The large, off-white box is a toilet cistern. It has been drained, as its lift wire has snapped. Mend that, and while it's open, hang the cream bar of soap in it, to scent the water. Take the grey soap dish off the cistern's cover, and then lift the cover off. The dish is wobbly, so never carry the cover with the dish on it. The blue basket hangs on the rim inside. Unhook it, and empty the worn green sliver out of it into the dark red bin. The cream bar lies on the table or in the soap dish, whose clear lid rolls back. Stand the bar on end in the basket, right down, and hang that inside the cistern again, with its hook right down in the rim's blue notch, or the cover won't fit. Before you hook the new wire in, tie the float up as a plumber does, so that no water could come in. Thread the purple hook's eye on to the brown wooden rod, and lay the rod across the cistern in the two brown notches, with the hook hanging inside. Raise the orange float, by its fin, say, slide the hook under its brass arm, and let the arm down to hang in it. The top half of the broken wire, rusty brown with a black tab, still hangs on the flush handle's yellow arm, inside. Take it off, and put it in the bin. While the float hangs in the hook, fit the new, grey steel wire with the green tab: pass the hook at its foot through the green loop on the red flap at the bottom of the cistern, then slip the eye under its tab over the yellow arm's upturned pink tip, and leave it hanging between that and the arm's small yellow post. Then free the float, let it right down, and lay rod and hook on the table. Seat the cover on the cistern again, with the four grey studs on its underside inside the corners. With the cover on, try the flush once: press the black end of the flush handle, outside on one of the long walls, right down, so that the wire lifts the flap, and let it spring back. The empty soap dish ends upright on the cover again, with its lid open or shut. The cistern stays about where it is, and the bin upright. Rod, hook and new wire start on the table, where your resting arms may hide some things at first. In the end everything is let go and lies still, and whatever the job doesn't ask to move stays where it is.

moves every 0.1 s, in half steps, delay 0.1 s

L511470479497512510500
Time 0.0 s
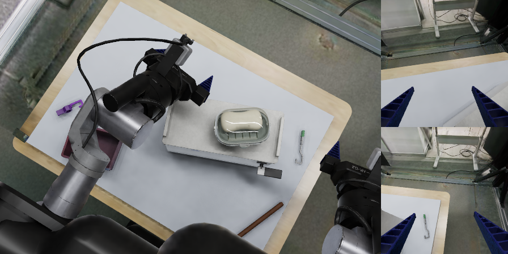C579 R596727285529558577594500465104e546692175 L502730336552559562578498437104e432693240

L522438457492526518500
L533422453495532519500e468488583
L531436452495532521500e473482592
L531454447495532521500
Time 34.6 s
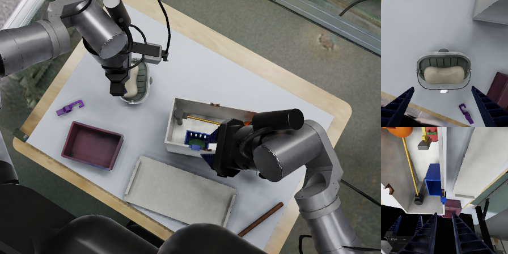C579 R508737286458590513484507402028e568679218 L458759339512599500498500400103e417651299

R486542503 L495550493500498500500
R491530504 L492536497
R493526503e501494508 L493524498
R493524503e505492509 L496518500
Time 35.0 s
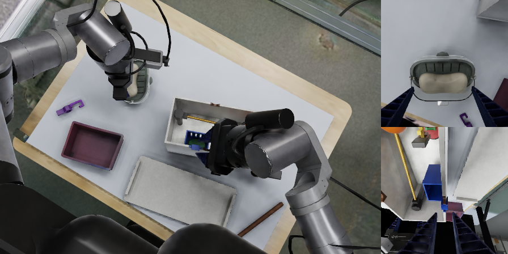C579 R505742287457589513484506402028e565680219 L458766338512599500499500400103e420656298

R498522501 L497516499
R498518501 L497512499
R496514501 L497510499
R496514501 L497510499
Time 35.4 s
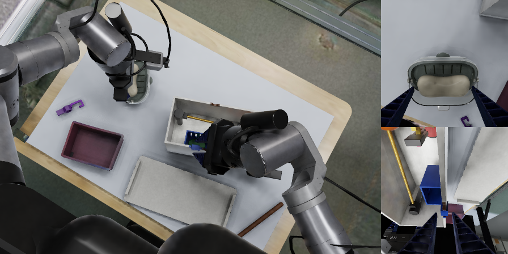C579 R504746288457590513484506402028e565679220 L458769338512599500499500400103e421657297

R496514501e505492509 L497512499
R496514501e508490510 L497512499
R503514501 L497510497
R502508499499502498491 L497506497500498500491
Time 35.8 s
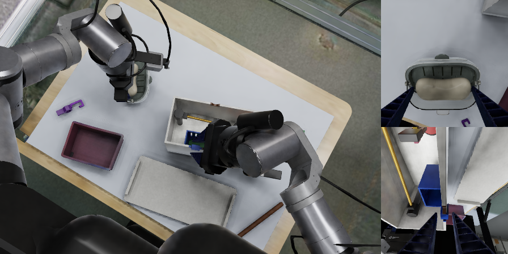C579 R502749288457590513484506401028e566678221 L458771338512599500499500400103e422659297

R502504499499502498491 L497504499500500500491
R500502500500500500484 L497502499500500500482
R500502500500498500486 L499500498500500500482
R500502500500500500489 L499500498500500500482
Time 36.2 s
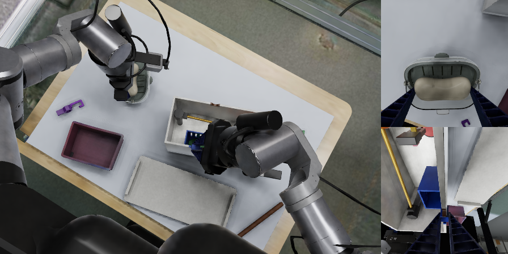C579 R502749288458590513483506402014e566678221 L458771338512599500499500400095e422659297

R502502499500500500490 L499500498500500500491
R502500499500500500494 L498502501500500500491
R502502499500500500494 L498502501500500500491
R502502499500500500494 L500500500
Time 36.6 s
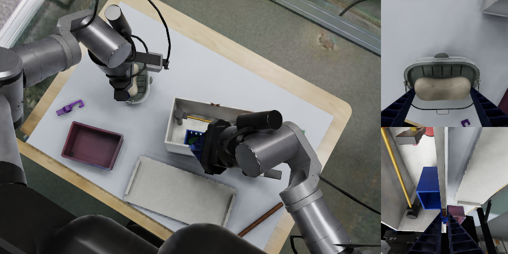C579 R502749288458590513483506402012e565678221 L458771338512599500499500400095e422659297

hold
hold
hold
R503488501500500500488 L508494499
R503474501 L515486499
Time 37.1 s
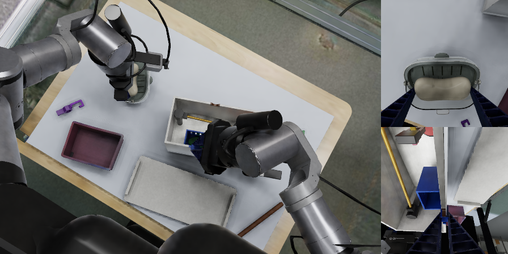C579 R502749288458590512483506402012e566678221 L458771338512599500500500400095e422659297

R501462502 L526472501
R500458504 L529460502
R502428510 L534434487500500500490
R502398516e527464530 L534414472502498499490
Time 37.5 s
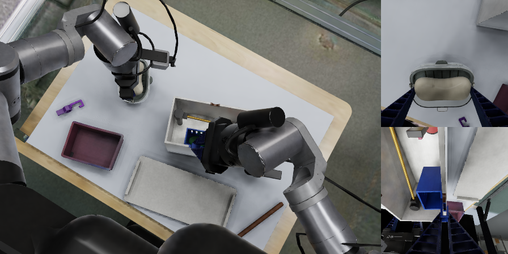C579 R503741288458590512483505402012e568676222 L463764337512599500501500400095e421655298

R500400517e524462529 L522440451501496497490
R504418509 L507472433500494496490
R503428501 L494488423499494498490
R501452504 L498492449
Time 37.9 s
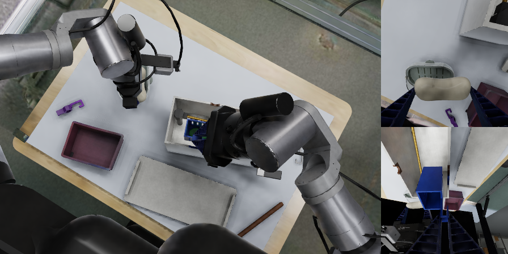C579 R503723290458590512483505402012e572671226 L465753328513599502506501400095e413647298

R523468500505502507490 L499492451499496498490
R547472493505506513490 L492488441501490497490
R559470492506508515490 L492488424499492498490
R532478494504504511490 L498492449
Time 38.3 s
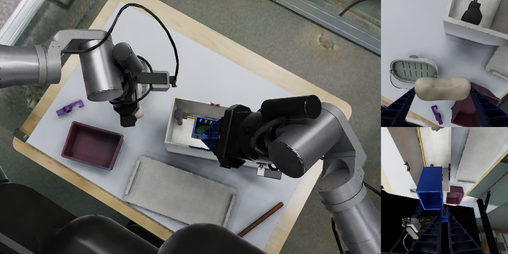C579 R509715289452587515481507402012e578669223 L464751316514599503512501401095e407644296

R541488495503504514490 L496492450499498498490
R556492489505506519490 L492488441501492497490e472498478
R577498490505512519490 L494488423499492498490e471502475
R544498492503506514490 L498492449
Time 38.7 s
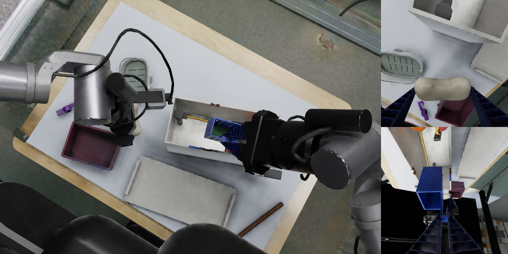C579 R519713287443580520477507403012e584671213 L463749305514599504517502401095e402643292

R545496496503506514490 L503494452499494498490
R557492491505508519490 L506492442501488497490
R577498490505512519490 L511492423499488496490
R547498495502506512490 L509496450499494498490
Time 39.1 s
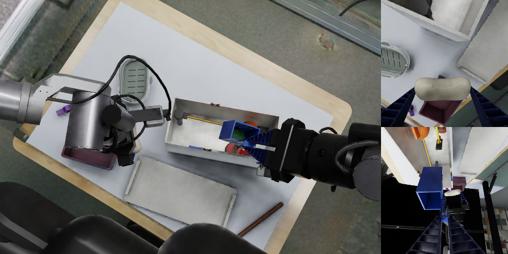C579 R532711284433570526471508405012e588672203 L464748292516599506526502403095e400646289

R549498494502508512490 L521502455499490498490
R558494491505506519490 L538508453501482497490
R577500488503510520490 L549510436500482494490
R548498492502508512490 L527506460499488496490
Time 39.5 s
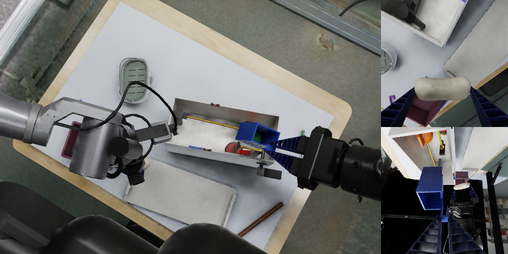C579 R543710283426560531466507406012e589672197 L470749283517598509536503407095e402654287

R548498492502506512490 L534508466499488498490
R558494489505506519490e496504495 L550514468501482497490
R575498489503510520490e497502499 L561518457500480496490
R545498494501506515490 L532514477501486497490e524548474
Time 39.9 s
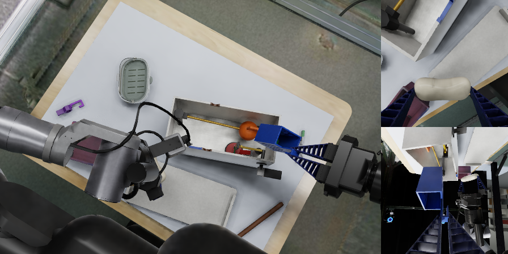C579 R553709281422552536462506408012e589672195 L478751276518598511546502411095e407664284

R515498501500504506490 L535514474499488498490e525548471
R499496503 L548516473501480497490
L562518461500478496490
L531514475500488500490
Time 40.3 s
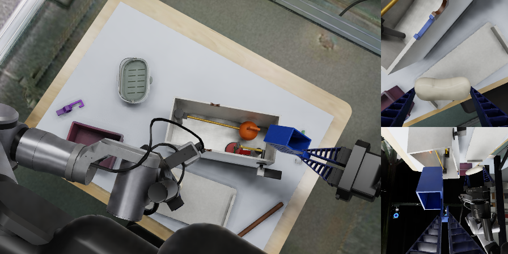C579 R557709280421548538459505409012e589672195 L490754270518597515558501419095e416677277

L533514475499488498490
L547518471503480497490
L559520458500480496490
L533514475500488500490
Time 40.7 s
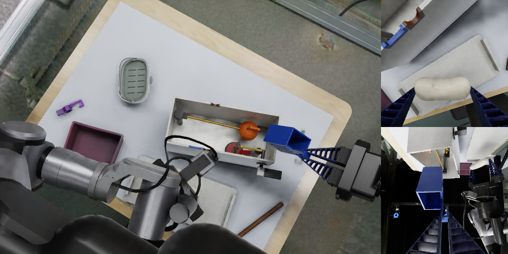C579 R557709280421548538459505409012e589672195 L498757265519597518566501425095e424684271

L530524482500490500490
L542538482502486499490
L550544474501486497490
L534556487500492500490
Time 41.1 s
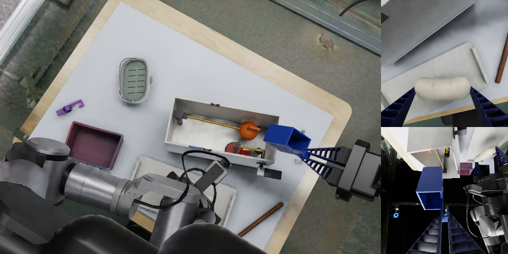C579 R557709280421548538459505409012e589672195 L507762260519596520573500432095e433689265

L518568497
L506548504e511506483
L501526502e504504488
L500520500
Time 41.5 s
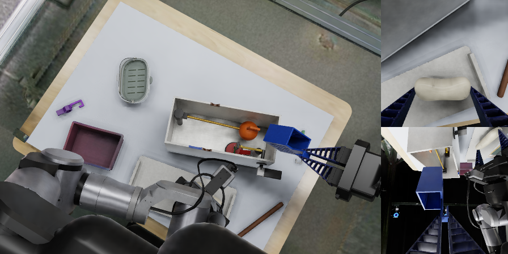C579 R557709280421548538459505409012e589672195 L511773259518596520575500434095e438691261

L498514501500500500514
L500504500500500500510
L497502499500500500507
hold
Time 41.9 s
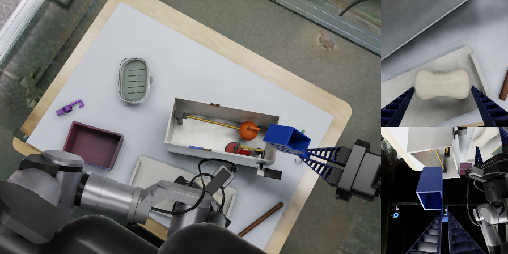C579 R557709280421548538459505409012e589672195 L511774259518596520575500433103e438691260

hold
hold
L492472497498496501500
L487442494496494500500
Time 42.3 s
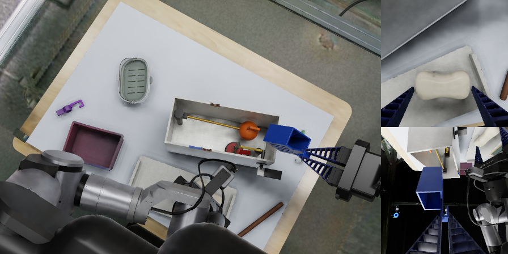C579 R557709280421548538459505409012e589672195 L510773259518596520575500434103e438691260

L490428491494494496500
L495456493497496497500
L494460507486486497500
L486450518475474497500
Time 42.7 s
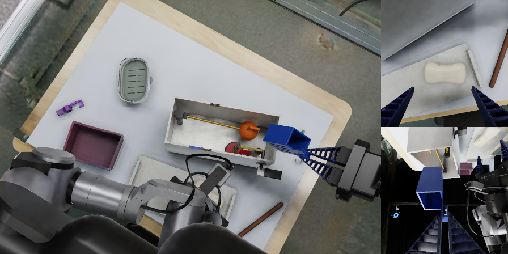C579 R557709280421548538459505409012e589672195 L508763258518597517578496438103e434690262

L488444530476470494500
L489450528476472494500
L488452530474472495500
L486452531474470495500
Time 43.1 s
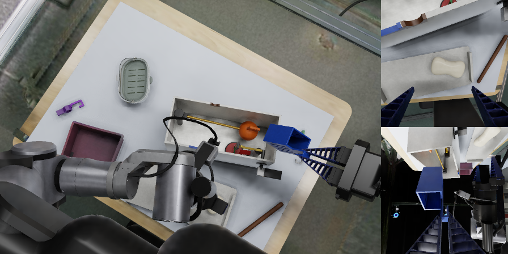C579 R557709280421548538459505409012e589672195 L504751263519598500590482459103e428688265

L486452531477470496500
L488452530477470496500e477480528
L488452530476470494500e474476533
L488452535476472494500
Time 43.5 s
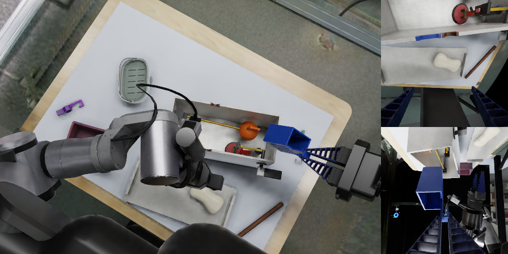C579 R557709280421548538459505409012e589672195 L502742268523597487595475481103e424686268

L489452532476472494500
L486454531475470497500
L484456530475470497500e467466532
L484456532475470497500e460460537
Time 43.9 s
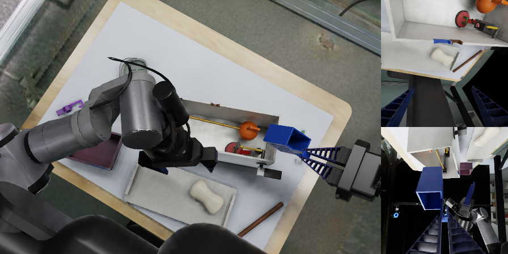C579 R557709280421548538459505409012e589673195 L499731273532591473595470510103e419681272

R491500499 L486456535477472496500
R483500496501502504490 L489454532477472496500
R469502491501502508490 L488458530475470497500e473474513
R457502489502504510490 L492462529474470495500e472472515
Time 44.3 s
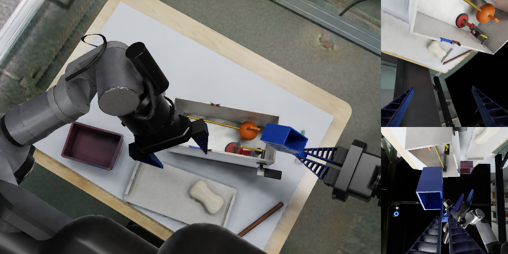C579 R553709280420546539458505409012e587674193 L497721279541584465589471535103e413676276

R450500487504504509490 L497470527475472497472
R451502484502502510490 L505472524473472497472
R452500486502502512490 L512476521474470495485
R453500488502504512490 L516482520474470495500e493496498
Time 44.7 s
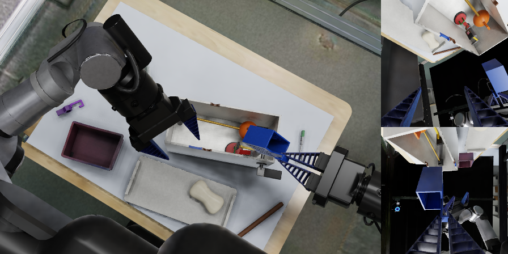C579 R543708278418538542456504410012e582679187 L498715284551576460579477558076e410674277

R452502486502504510490 L522488517473472495500e497500499
R452502486502504510490 L524492519475472497500
R470504490500502506490 L517494511486484497500
R475504490500500506490 L514496508486486497500
